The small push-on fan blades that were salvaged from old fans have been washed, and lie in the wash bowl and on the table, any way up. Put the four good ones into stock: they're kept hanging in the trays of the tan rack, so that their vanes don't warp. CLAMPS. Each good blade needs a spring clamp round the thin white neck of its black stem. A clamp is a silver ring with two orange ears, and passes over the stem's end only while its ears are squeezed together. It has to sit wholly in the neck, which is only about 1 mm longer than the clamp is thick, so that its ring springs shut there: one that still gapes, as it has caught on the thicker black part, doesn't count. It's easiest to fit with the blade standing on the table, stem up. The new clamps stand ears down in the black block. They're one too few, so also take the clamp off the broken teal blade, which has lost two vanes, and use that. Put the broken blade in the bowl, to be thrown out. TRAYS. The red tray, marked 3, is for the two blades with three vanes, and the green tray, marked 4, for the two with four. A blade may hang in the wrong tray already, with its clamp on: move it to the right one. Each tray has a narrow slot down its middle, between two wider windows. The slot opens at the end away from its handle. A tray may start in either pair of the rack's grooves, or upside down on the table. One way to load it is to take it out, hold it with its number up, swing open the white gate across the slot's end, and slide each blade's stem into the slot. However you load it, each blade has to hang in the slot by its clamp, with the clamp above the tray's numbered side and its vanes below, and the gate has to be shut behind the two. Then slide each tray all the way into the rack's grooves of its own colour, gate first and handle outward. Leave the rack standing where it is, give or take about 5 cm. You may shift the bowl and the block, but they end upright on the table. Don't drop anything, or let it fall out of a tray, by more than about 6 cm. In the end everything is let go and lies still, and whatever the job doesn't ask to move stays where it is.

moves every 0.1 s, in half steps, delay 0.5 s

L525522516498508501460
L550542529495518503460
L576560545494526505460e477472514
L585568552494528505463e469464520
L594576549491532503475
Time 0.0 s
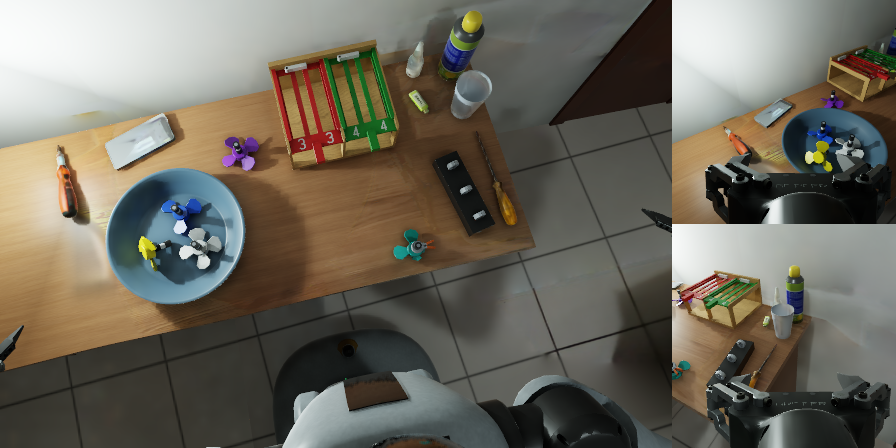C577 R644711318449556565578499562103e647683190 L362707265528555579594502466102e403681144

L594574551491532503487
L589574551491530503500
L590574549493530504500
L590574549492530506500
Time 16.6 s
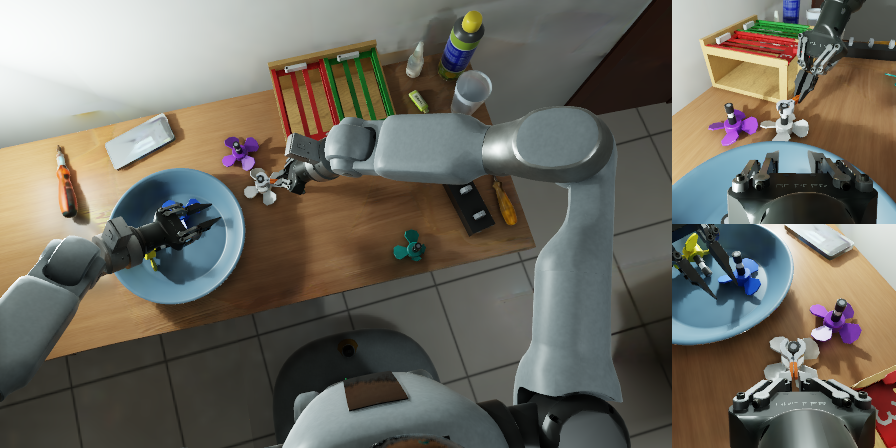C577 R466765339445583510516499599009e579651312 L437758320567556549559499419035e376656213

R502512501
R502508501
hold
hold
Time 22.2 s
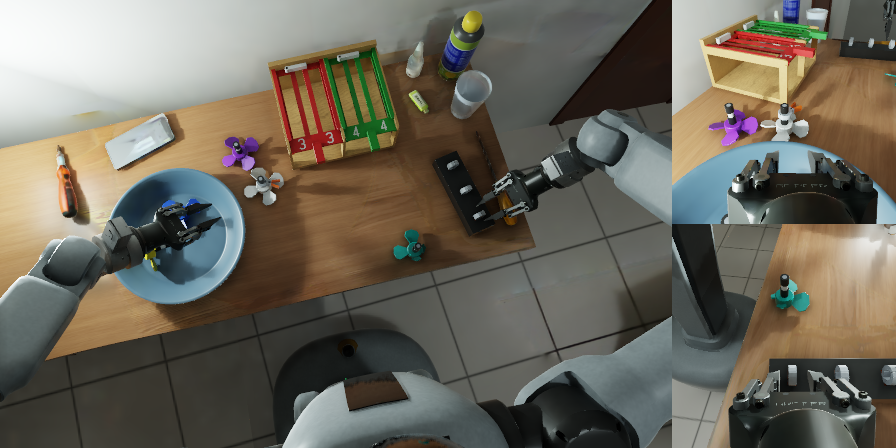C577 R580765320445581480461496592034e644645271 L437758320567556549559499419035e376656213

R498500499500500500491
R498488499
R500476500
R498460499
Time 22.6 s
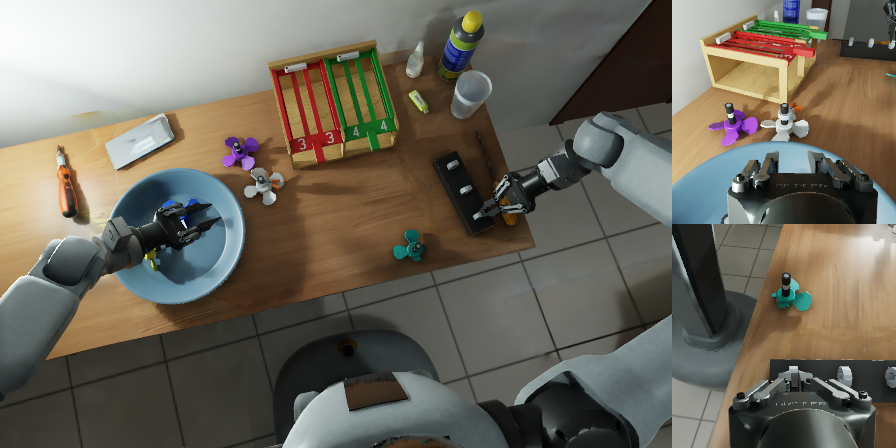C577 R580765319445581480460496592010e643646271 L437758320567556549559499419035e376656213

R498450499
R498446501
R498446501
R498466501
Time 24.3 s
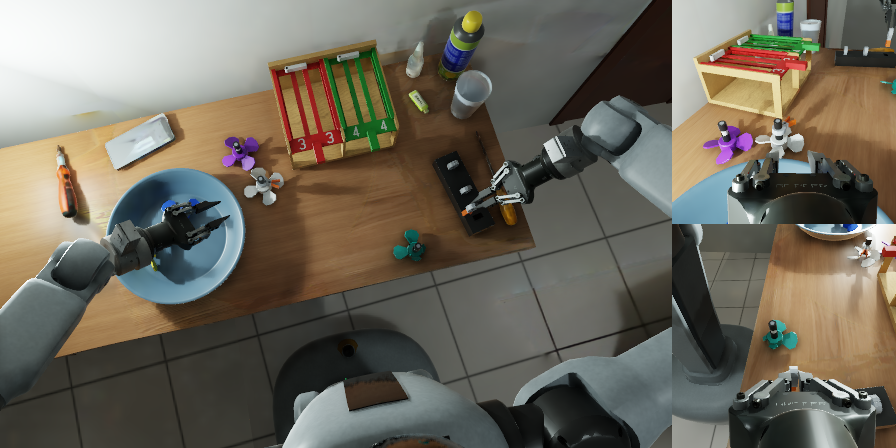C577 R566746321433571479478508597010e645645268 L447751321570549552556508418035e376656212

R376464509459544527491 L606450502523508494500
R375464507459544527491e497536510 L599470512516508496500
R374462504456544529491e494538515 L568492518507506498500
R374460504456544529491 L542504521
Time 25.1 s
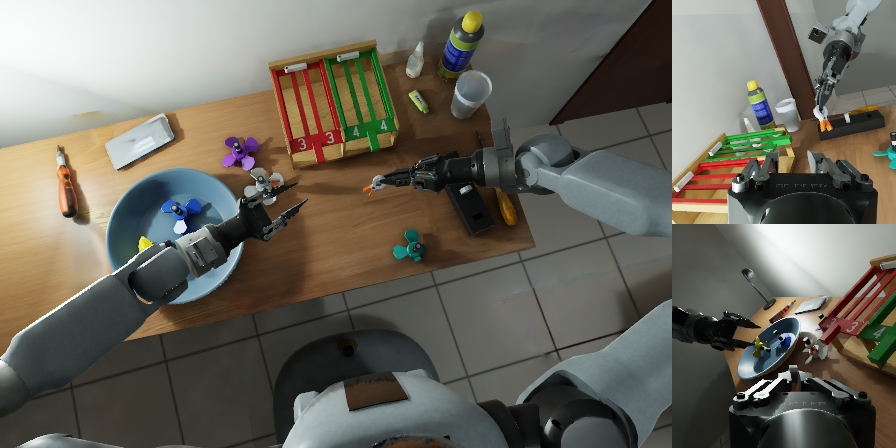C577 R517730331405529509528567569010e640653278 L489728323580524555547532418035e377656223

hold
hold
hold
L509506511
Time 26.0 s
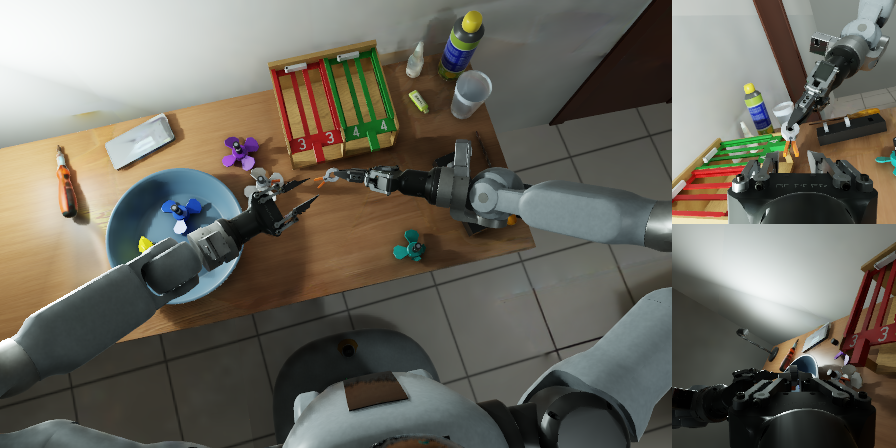C577 R500725332405520523529582549010e636658282 L492729326579524556548532418035e379655230

L501502498500500500476e504492507
L501500498500500500491
L501502498500500500492
L501502498499500502492
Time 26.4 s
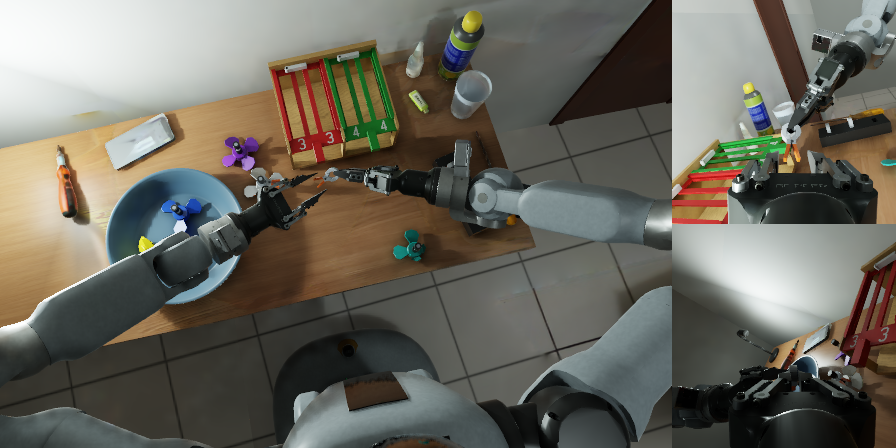C577 R500725332405519523529582549010e636657283 L495731329579524556548532418025e381655235

R502500501500500500532
R502498501500500500532
R499498502500500500525
R500500500500500500508
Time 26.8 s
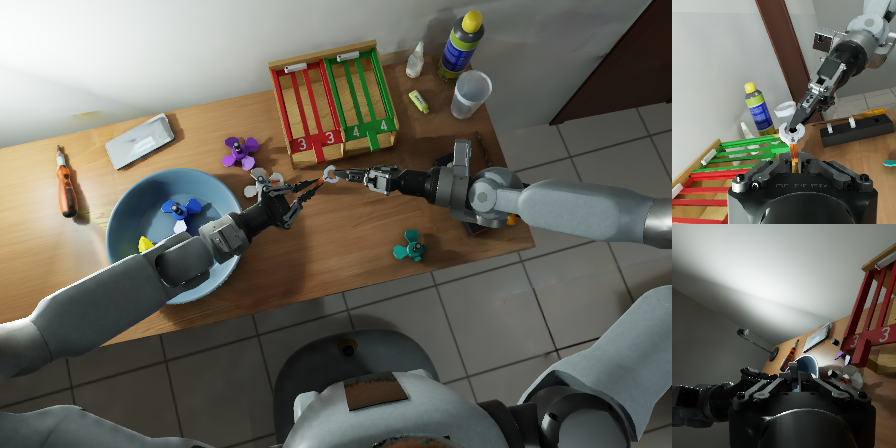C577 R500725332405519523528582549010e635656283 L495731329579524556548532419009e382654236

hold
hold
hold
hold
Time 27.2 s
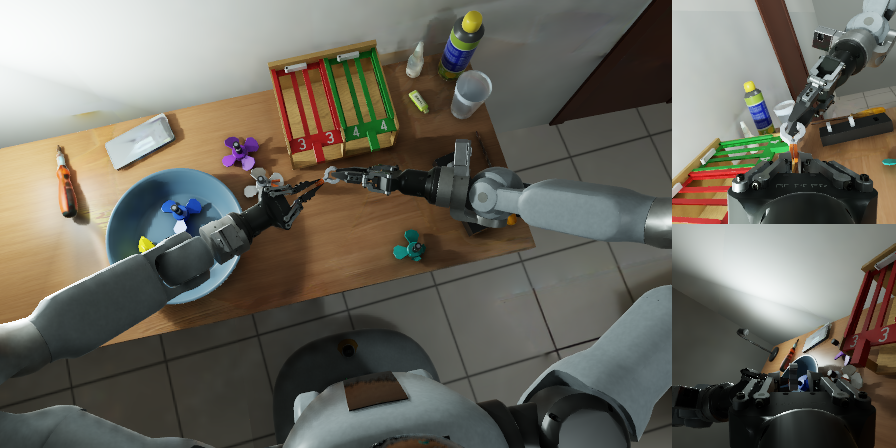C577 R500725332405519523529582549039e636656283 L495731329579525556548532418009e382654236

R529494492
R558488486
R568488489
R560486486
R534490491
R511494499
R497498497
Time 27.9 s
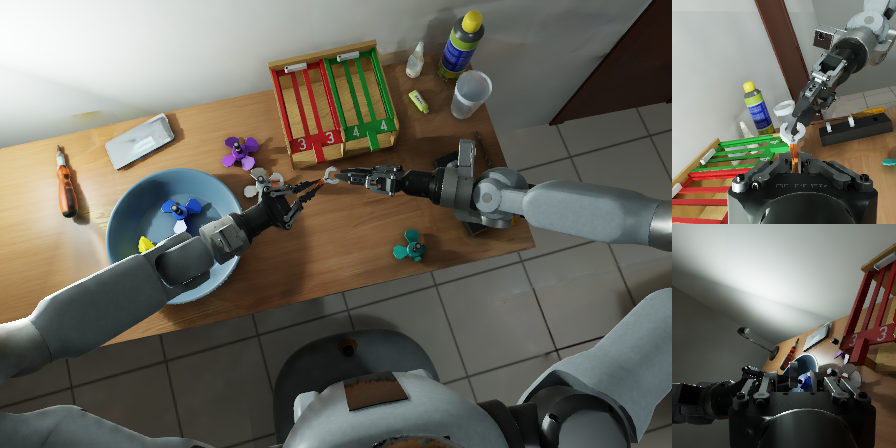C577 R506724330405520523529582549040e638655279 L495731328579525556548532418009e382654236

R497498497
R497498497
R497498497
hold
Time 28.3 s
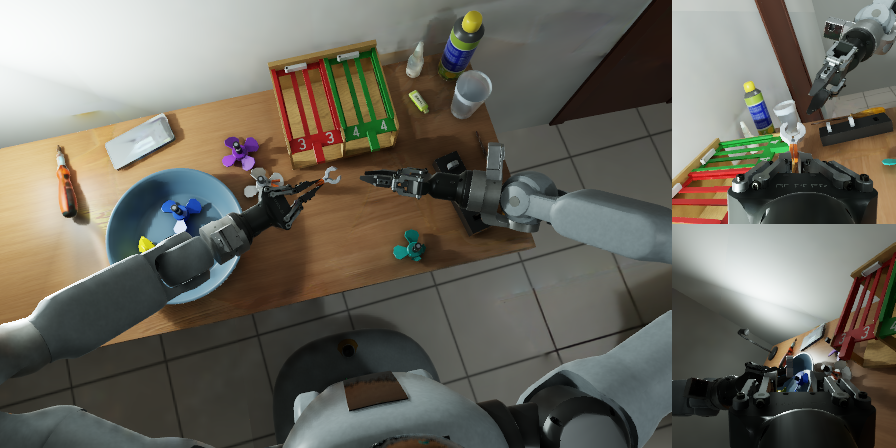C577 R514723329405520524529582549040e644654272 L495731328579525556548532418009e382654236

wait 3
R482480518514490489500 L473512515493498502492
R465462535525480480500 L443524529484494506492
R449456560539472474500 L411536547476488510492
R443472567544468469500 L401540552474486509492
R441486572545466467500 L394540554474484511492
R441490574544466469500 L394542554474486511492
R441498574543468467500 L396538555474486511492
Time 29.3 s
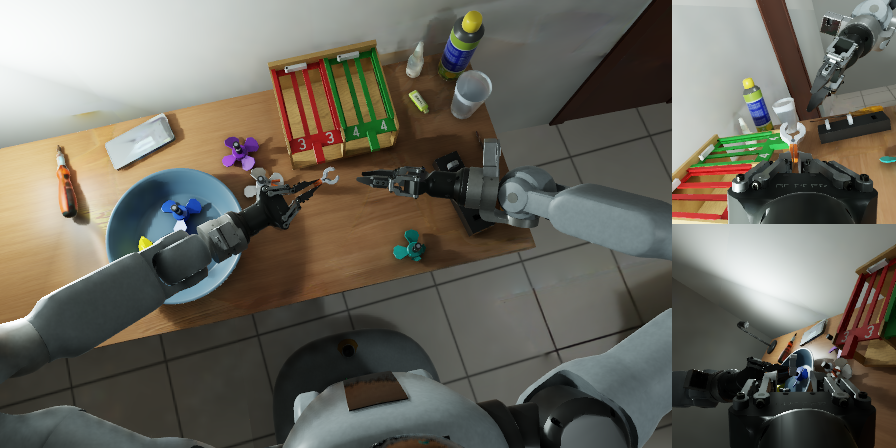C577 R509720331405525518530576557040e640651276 L490734331578530556549528417009e381653236

R441500574543468467500 L394542556473486513492
R439518572544466469500 L396540557474486511492
R441540572543468469500 L393540558474486511492
R456578556533476474500 L404544551476488510492
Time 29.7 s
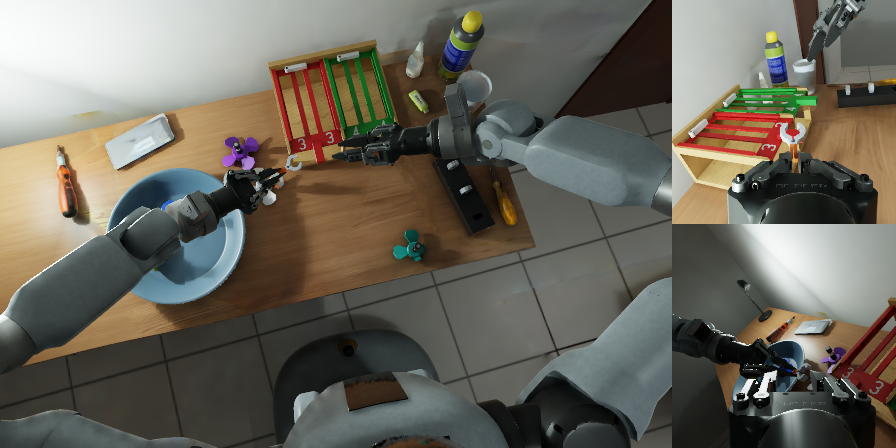C577 R497717343409542504526547585040e625642290 L471742340570546555555515418009e382650235

R469606543524484482500e424546538 L411546547480488511492e521516544
R487606530514490487500e450556529 L446540526488492507492e511520526
R486580521509492492500 L481524513
R494536515506496495500 L502514501
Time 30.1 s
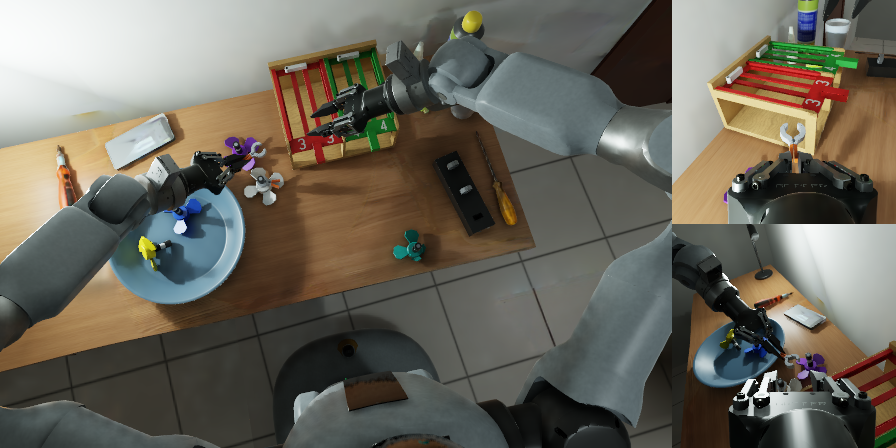C577 R485721356421562499509513599040e604637302 L450751350561562550562503421009e384649241

R500514506 L504504501
R505502506 L503498503
R505502504 L505498504
R505504504 L505498504
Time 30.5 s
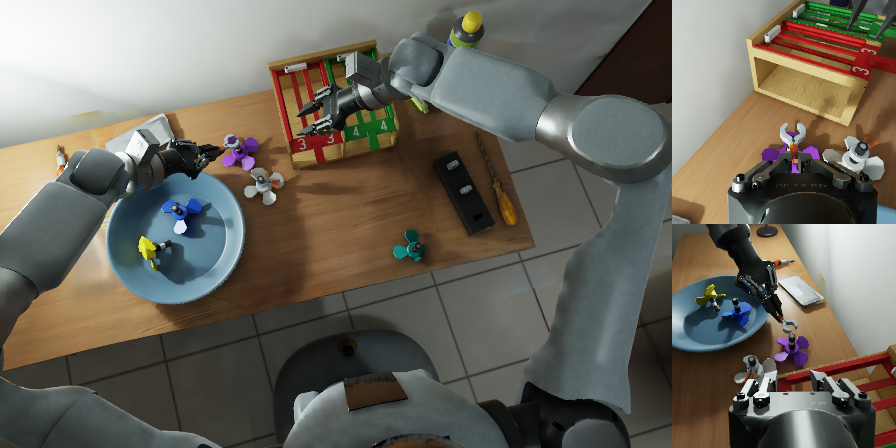C577 R479738362428569500500499600040e591641308 L439759355555569547566499425009e387651247

R505502504 L504498501
R503502503
hold
hold
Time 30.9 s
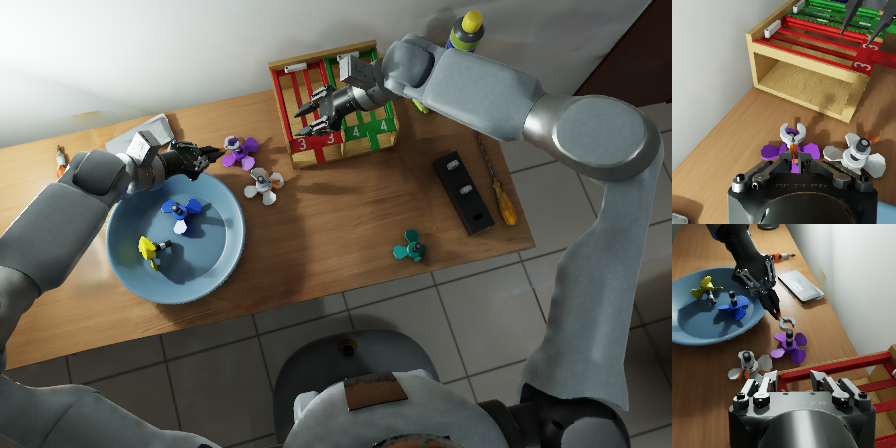C577 R479740362428570500499499600040e588643309 L439759355555570547566499425009e387651247

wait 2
L501504502
L501510504
L501510504
L501510504
L501510504
L499510502
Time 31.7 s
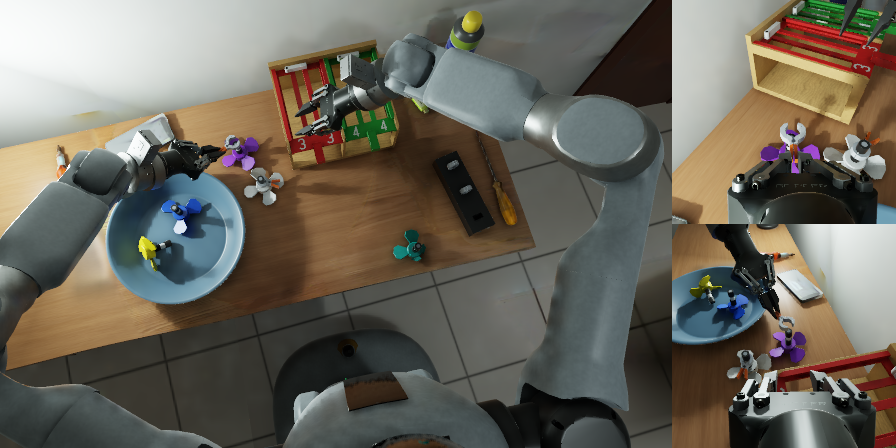C577 R479740363428570501499498600040e588643309 L439759355555569547566498425009e387651248

L499508502
L499510502
L499508502
L498508501e507494511
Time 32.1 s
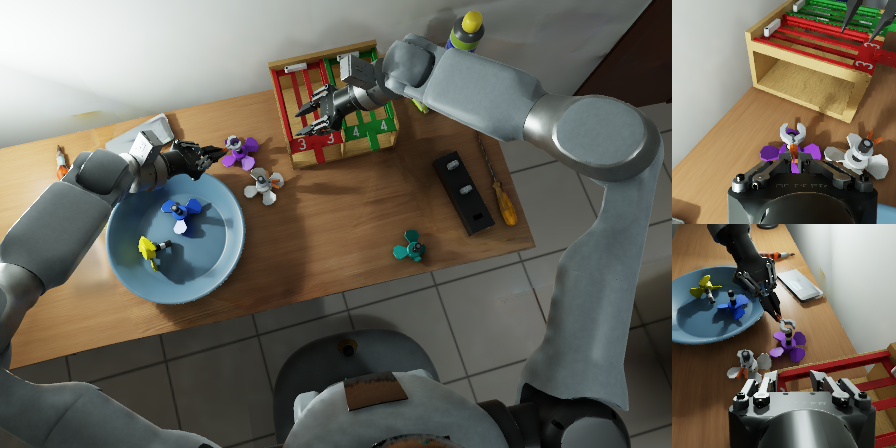C577 R479740362428570501499499600040e588643309 L440762356555569546566498425009e388653249

L499510504e509494513
L497512503
L497510503
L496512499
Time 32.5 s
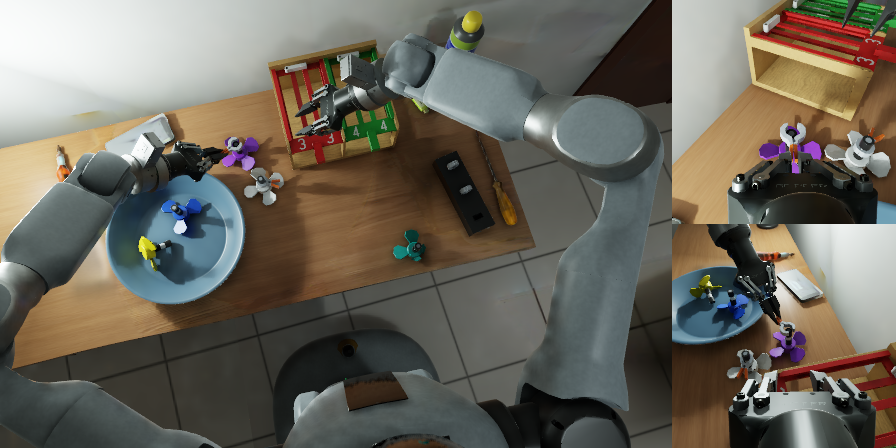C577 R479740363428570501499499600040e588643309 L439763356555569546566498425009e388653250

L498512499
L498514501
L498514501
L498514501e509496513
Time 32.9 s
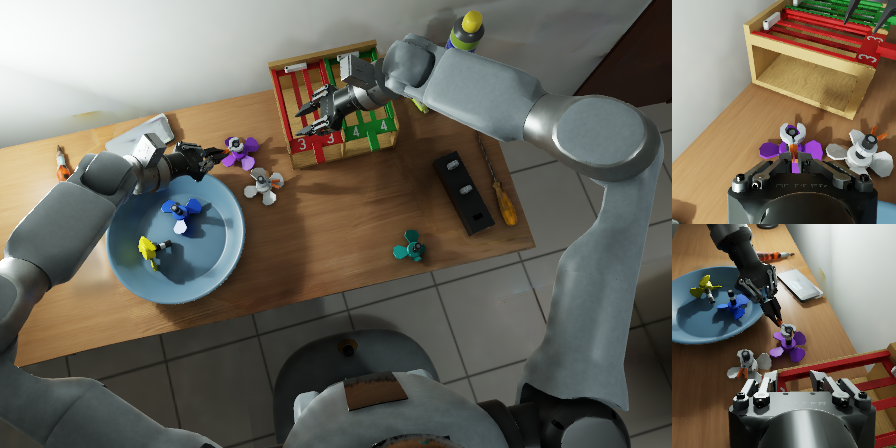C577 R479740363428570501499499600040e588643309 L440765356555569547566498425009e389653251

L498512501e511494514
L498508501
L495502503
hold
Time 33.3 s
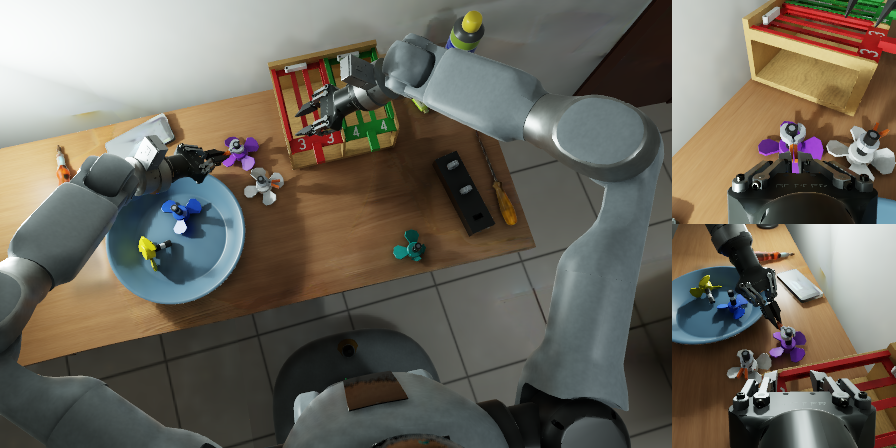C577 R479740363428570501499499600040e588643309 L440767356555569547566498424009e390654252

hold
hold
hold
hold
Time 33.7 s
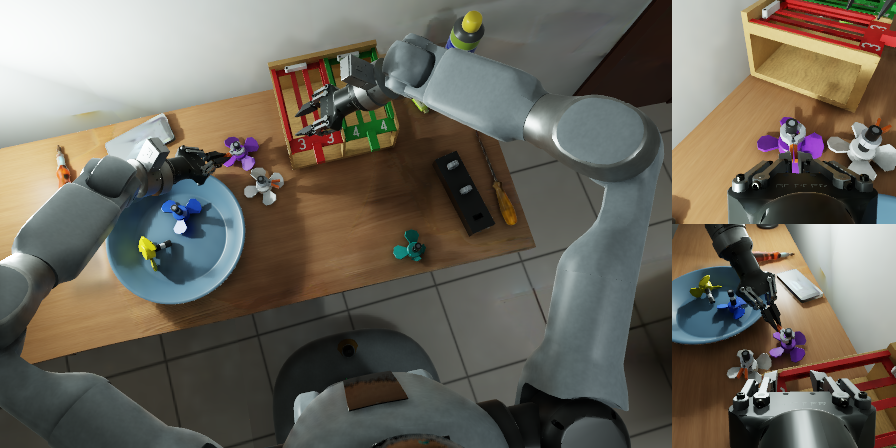C577 R479740363428570501499499600040e588643309 L440769356555569546566498425009e391654254

hold
hold
L500500500500500500526
L500500500500500500526
L500500500500500500521
L500500500500500500506
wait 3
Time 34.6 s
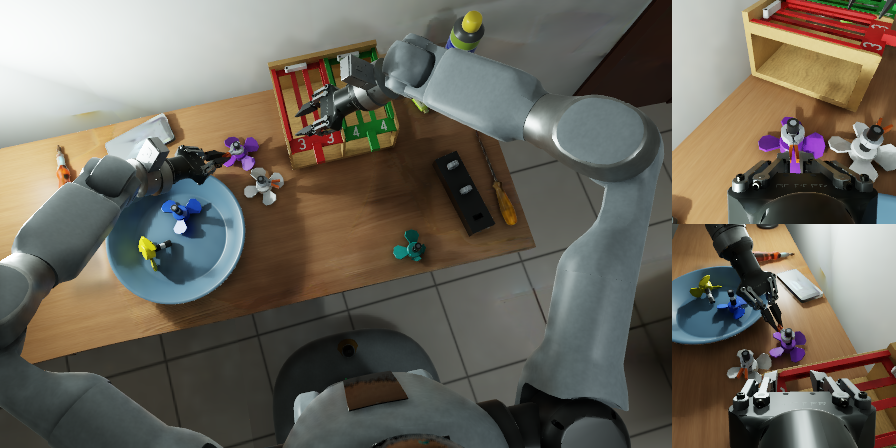C577 R479740362428570501499499600040e588643309 L439769356555569547566498425028e391654254

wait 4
R529482507 L493476494
R557464511 L487452488
R586444521 L490426485501502498534
R594436521 L500414479501504498534
R600432523 L539412487501510498524
R600432523 L577416494501514498507
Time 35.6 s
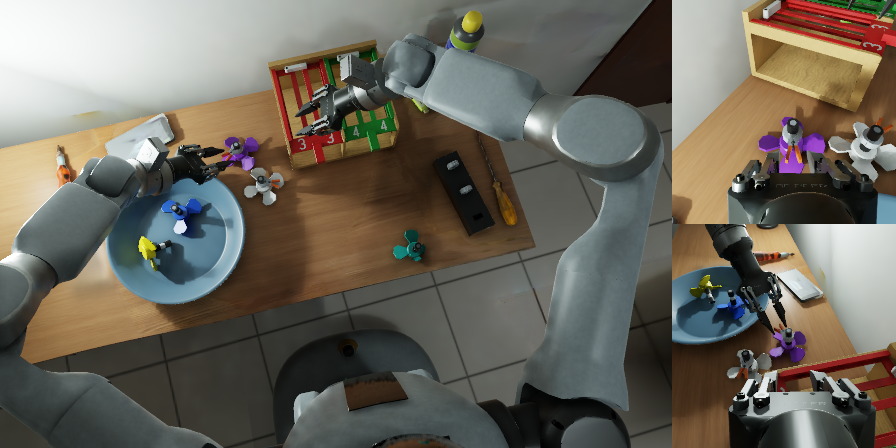C577 R481740362429570500499499600040e591642308 L439768356555569547566498425034e390652252

R580444517 L609444497501520498500
R564456517e542494479 L621464500503522497500
R531476509e524500488 L626490497501522496500e525508543
R506486508 L623498501501520496500e528516548
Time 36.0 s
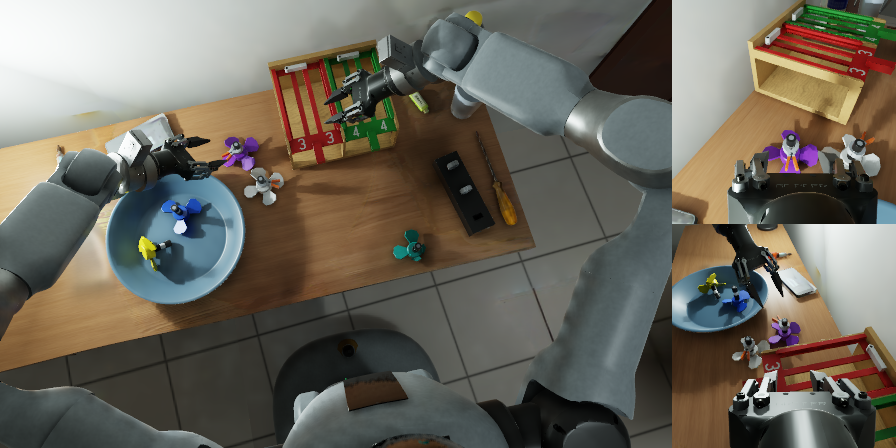C577 R500729366429570500499499600040e601637304 L439751354556569546564499423066e388645247

R494494500 L623504501501520496500
R494494498 L623502501501522496500
R494494498 L620500502501522496500
R494494498 L620500504501520496500
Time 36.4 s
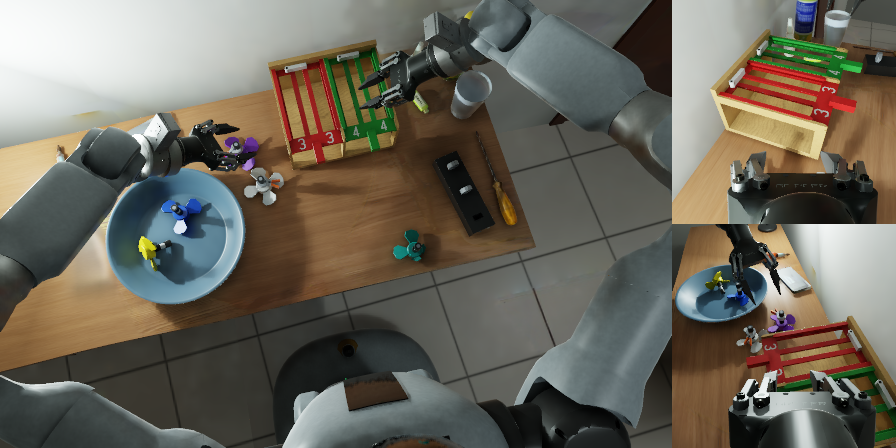C577 R514721369429570501500499600040e609634299 L462742354564567539553499415067e392641252

R496496499 L620500504501520498500
R496498499 L620500504501520498500
L596498505501516496500e546526541
L572500503501512496500e535526529
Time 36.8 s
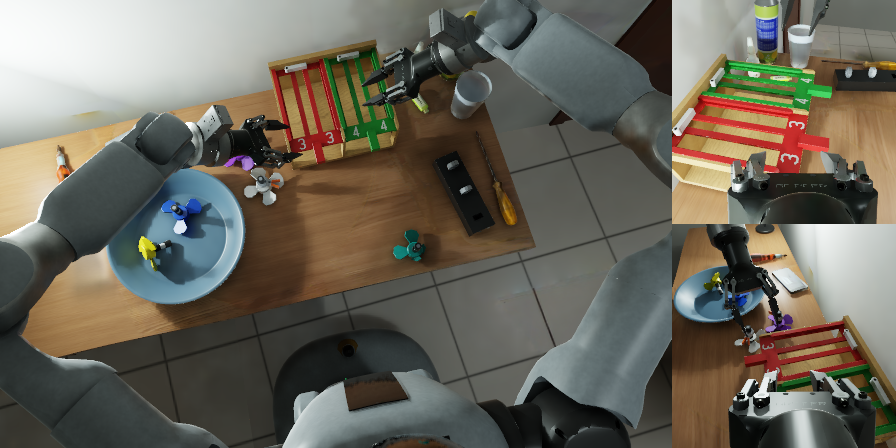C577 R514721369429570501500499600040e610634299 L487743354570565529539499408067e401644263

L532504503
L512502501
hold
hold
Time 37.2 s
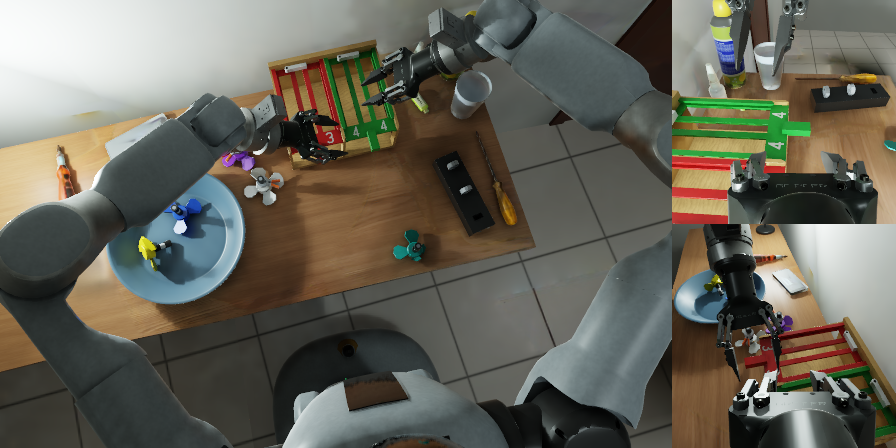C577 R513720369428570501500499600040e610634299 L511742355575563519525499403067e411646273

L501502496
L501502496
hold
hold
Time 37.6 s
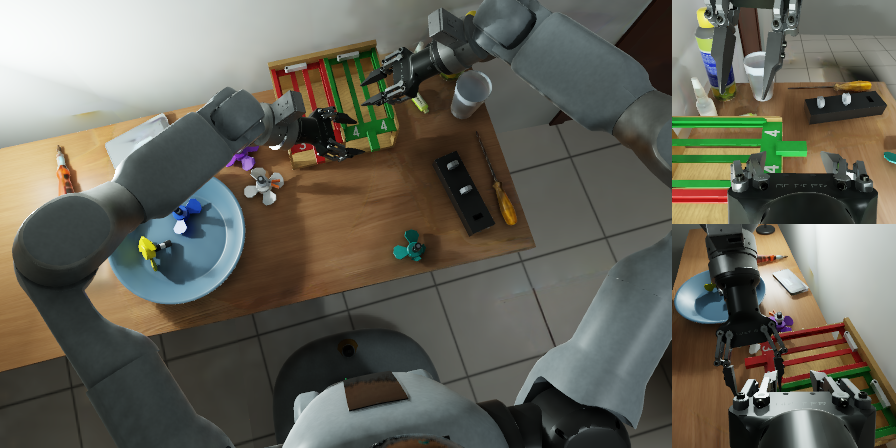C577 R513720369428570501500499600040e610634299 L515742356576563518524499403067e415648276

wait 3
L512514503
L523528507
L531534509
L530528513
L523520513
L518514509
L508506507500500500460
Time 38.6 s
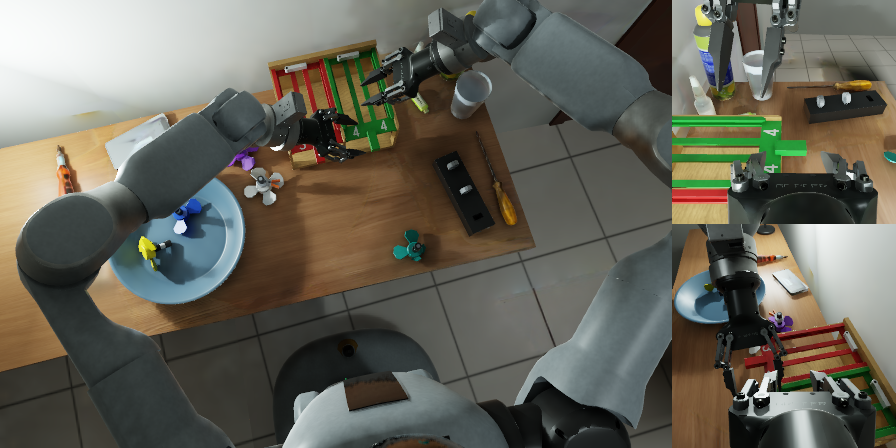C577 R513720369428570501500499600040e610634299 L517746355576563517523499403067e416650277

L505500504500500500460e509492505
L501496504500498500460e506490502
L499498502502500501460
L499498502502500501460
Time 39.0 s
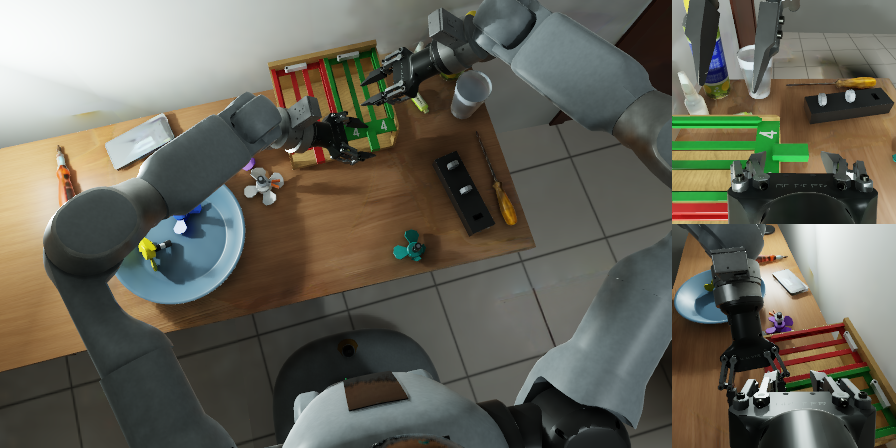C577 R513720369428570501500499600040e610634299 L522750357576563517523499403067e420653280

L499498504500500500460
L506498479
L512498453
L521500423
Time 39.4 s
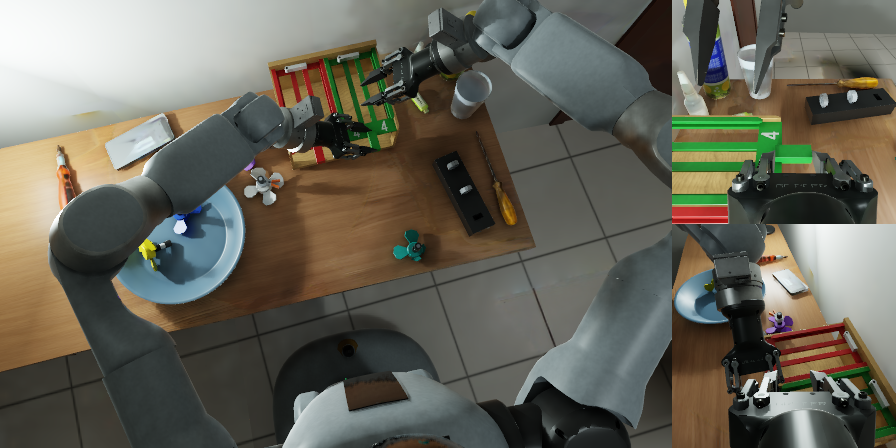C577 R513720369428570501500499600040e610634299 L523751357576563517523499403045e421653281

L524500411
L524500403
L524500403
L524500403
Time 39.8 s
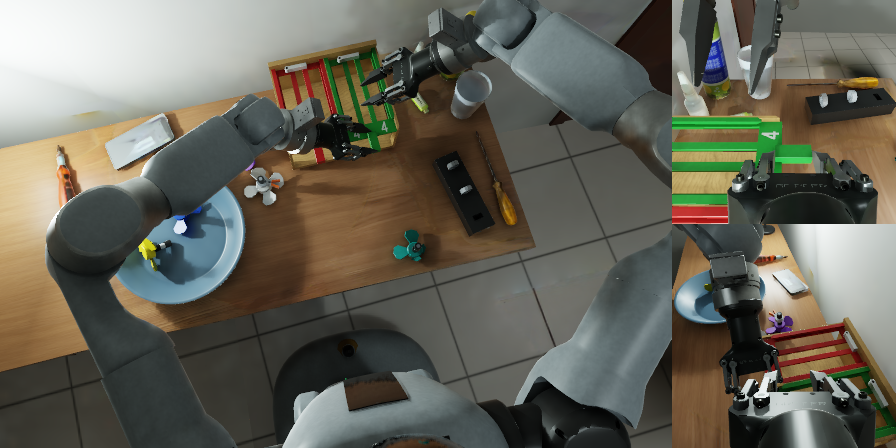C577 R513720369428570501500499600040e610634299 L523750354576563518524499403045e419652280

L526500404
L524500405
L524500405
L524500405
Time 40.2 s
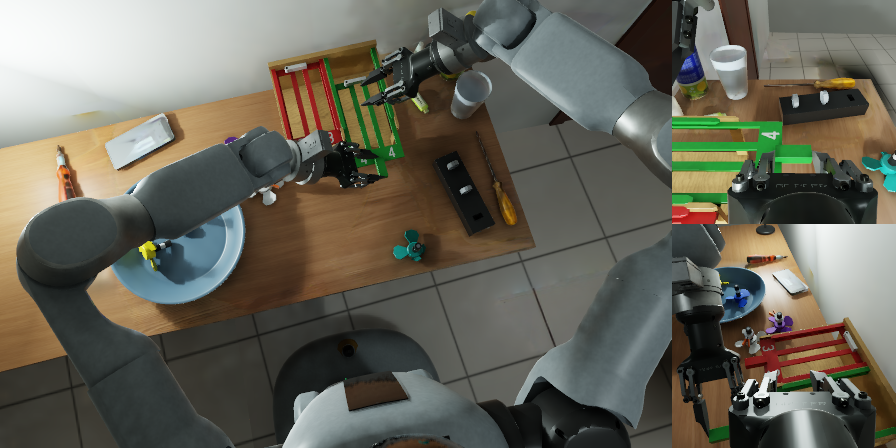C577 R513720369428570501500499600040e610634299 L527750337575563518524499403045e414649276

L524498403
L517498420
L515498436
L508500467
